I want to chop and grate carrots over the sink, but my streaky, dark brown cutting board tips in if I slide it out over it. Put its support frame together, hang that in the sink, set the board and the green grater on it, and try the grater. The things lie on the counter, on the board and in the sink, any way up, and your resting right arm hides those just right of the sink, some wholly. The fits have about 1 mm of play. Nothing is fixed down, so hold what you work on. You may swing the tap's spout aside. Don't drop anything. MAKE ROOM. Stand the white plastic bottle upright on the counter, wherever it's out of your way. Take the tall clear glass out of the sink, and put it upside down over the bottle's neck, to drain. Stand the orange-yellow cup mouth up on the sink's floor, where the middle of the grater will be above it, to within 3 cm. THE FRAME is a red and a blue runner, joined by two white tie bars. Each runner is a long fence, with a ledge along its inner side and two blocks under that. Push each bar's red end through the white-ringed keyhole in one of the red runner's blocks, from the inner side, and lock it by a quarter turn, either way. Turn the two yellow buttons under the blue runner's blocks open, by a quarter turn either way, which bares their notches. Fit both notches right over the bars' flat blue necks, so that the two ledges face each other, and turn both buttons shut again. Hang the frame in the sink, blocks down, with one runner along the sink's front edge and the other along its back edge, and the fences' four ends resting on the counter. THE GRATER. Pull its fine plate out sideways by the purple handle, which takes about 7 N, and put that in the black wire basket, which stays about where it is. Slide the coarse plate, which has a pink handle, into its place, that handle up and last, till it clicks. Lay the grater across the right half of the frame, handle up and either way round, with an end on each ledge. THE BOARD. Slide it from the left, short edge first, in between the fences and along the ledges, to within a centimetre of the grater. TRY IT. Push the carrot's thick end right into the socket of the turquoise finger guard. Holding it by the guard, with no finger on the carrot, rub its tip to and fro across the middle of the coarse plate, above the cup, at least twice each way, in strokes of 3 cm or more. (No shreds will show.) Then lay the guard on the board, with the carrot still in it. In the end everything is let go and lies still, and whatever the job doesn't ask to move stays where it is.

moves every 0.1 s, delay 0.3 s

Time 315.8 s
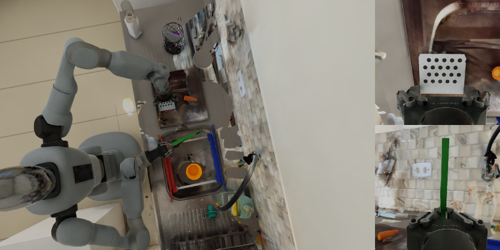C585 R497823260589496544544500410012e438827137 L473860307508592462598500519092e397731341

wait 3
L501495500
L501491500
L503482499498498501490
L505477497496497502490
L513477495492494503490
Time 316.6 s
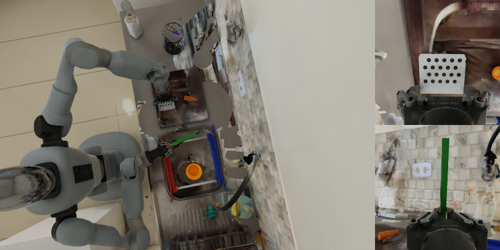C585 R497823260589496544544500410012e438827137 L473859307508592462598500519092e397731341

L520479493489491504490
L523483493487490505490
L524484493486489506490
L525485493486488506490
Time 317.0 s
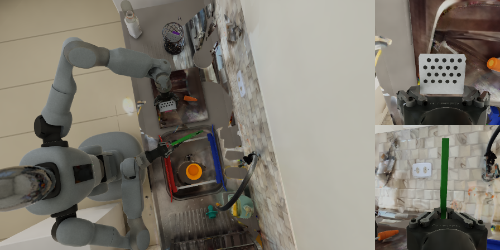C585 R497823260589496544544500410012e438827137 L475851304506589454597506524092e396731341

L526485493486489506490
L526485491486489506490
L526485491486489506490
L525484491485489506490
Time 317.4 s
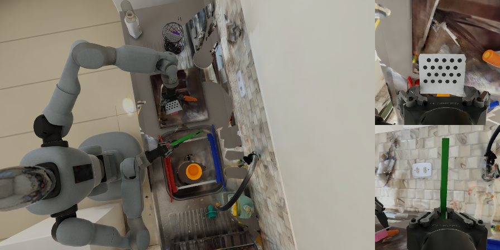C585 R497823260589496544544500410012e438827137 L483844299507578437591522536092e401737341

L525485491485489506490
L524485492486489506490
L524485491486489506490
L524484490485489506490
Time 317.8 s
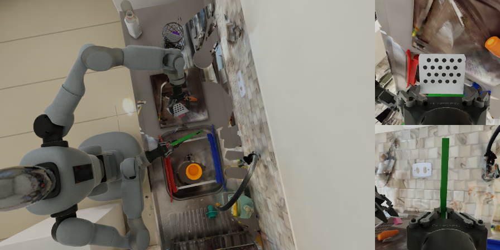C585 R497823260589496544544500410012e438827137 L493837294511563423581539543092e406745341

L523485489485489507490
L523485489485490507490
L523484489485490506490
L523484489485489506490e500518503
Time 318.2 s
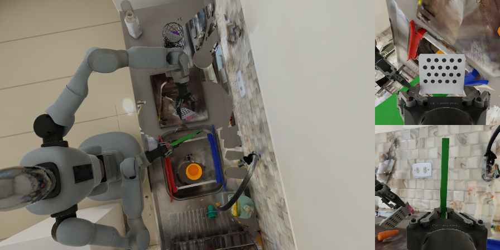C585 R497823260589496544544500410012e438827137 L503831290519547414569556546092e410752341

L523485489485489506490e498517505
L522484489484489506490
L521485489485490507490
L521484489485490507490
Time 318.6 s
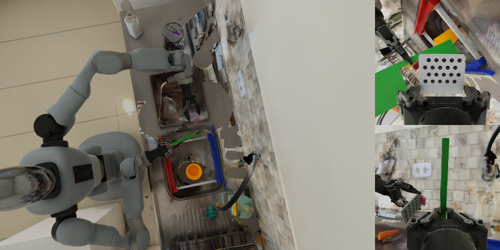C585 R497823260589496544544500410012e438827137 L512824285529530409557571542092e411758341

L521484488484490507490
L520485487484490507490
L520486487485490507490
L519485487485490506490
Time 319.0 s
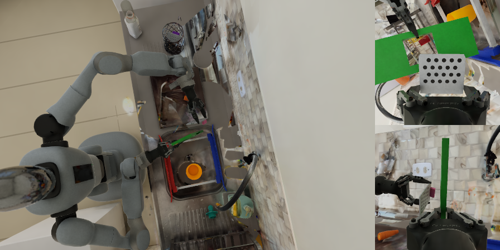C585 R497823260589496544544500410012e437827137 L522818281541514410543584532092e411763341

L517486487485491506490
L511491490489494504490e503498497
L507493493493496503490e504495496
L504496496498498501490
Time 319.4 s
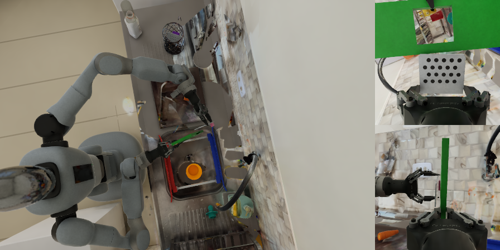C585 R497823260589496544544500410012e437827137 L531812277554499416531593519092e411765342

L501497497
L500499498
L499499498
L499499498
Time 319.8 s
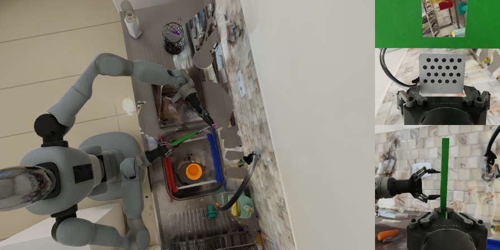C585 R497823260589496544544500410012e437827137 L534809275559494420526596513092e412765341

hold
hold
hold
L499501500
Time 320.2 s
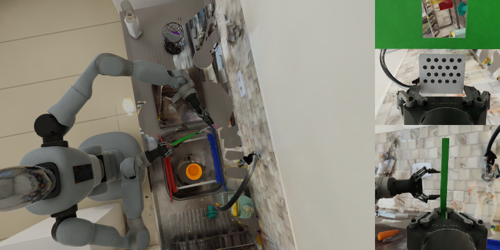C585 R497823260589496544544500410012e437827137 L534809275559494420527596513092e412765341

L498502499500501501490
L498503499
L498504500
L497503499
L495504498e500494499
L494504498e500493499
L496502498
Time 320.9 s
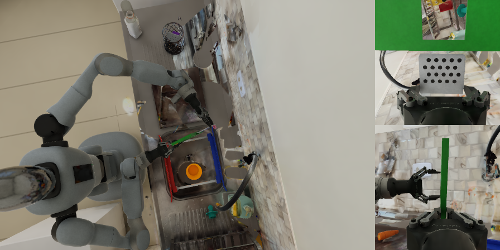C585 R497823260589496544544500410012e437827137 L533810274558495419526596513092e412765341

L496500497
L495500497
L495502498
L496502498
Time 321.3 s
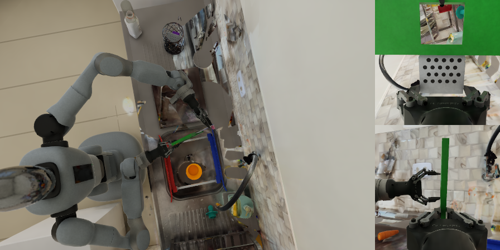C585 R497823260589496544545500410012e437827137 L531811274558495419526596513092e412763341

L495502498
L494502497
L494502497
L496502498
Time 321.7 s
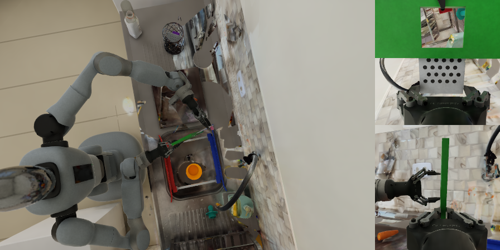C585 R497823260590496544544500410012e437827137 L530812273559495419526596513092e411763342

L496502498
L495502498
L494502497
L496502498e500495499
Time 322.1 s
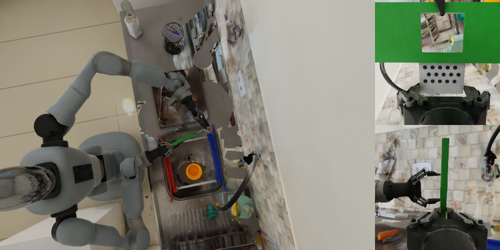C585 R497823260590496544544500410012e437827137 L528812272559495419526596513092e410763342

L496502498
L495502497
L494502497
L495502498
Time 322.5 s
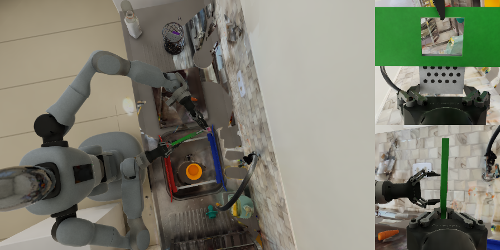C585 R497823260589496545545500411012e437827137 L527813271559495419526596513092e409762343

L496501498
L495502498
L494502497
L496502498
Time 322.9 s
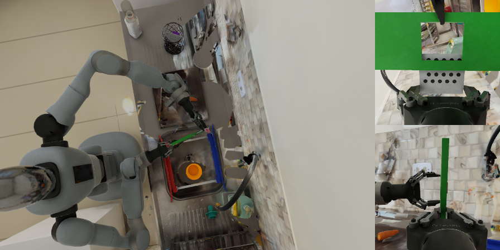C585 R497823260590496544544500410012e437827137 L525813270559495419526596513092e409761343

L496501498
L495502498
L493502497
L495502498
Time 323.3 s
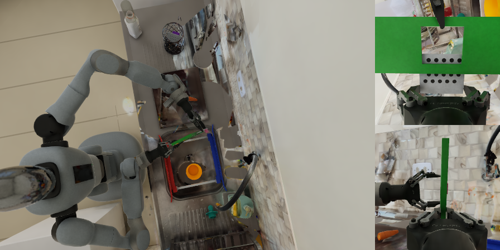C585 R497823260590496544544500410012e437827137 L523814270559495419526596513092e408761344

L496502498
L495502498
L494502497
L496502498
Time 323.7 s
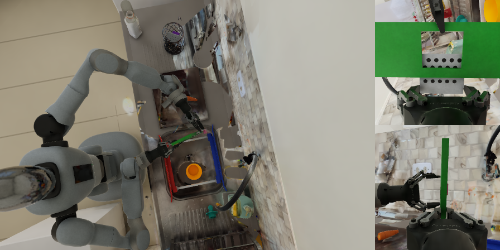C585 R497823260589496544544500410012e437827137 L522814269559495419526596513092e407761344

L498501499
hold
hold
hold
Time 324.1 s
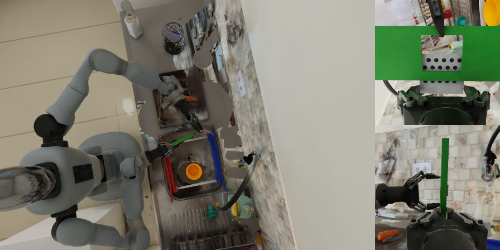C585 R497823260589496544544500410012e437827137 L520815268559495419526596513092e407761345

L499500500500500500514
L499500500500500500512
L500500500500500500510
hold
hold
